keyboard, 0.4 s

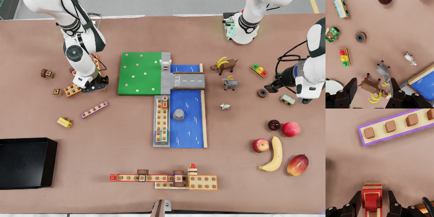R -381 1026 493, -2 100 2, -96 -2 -28, 48. L 457 758 381, -6 95 29, -75 15 -64, 61. Camera 1047, -2 94 33, 100 2 0

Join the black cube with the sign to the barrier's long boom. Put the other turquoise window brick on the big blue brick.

R> r16 s1 L> d41 f25 s1 q2 j2 x1
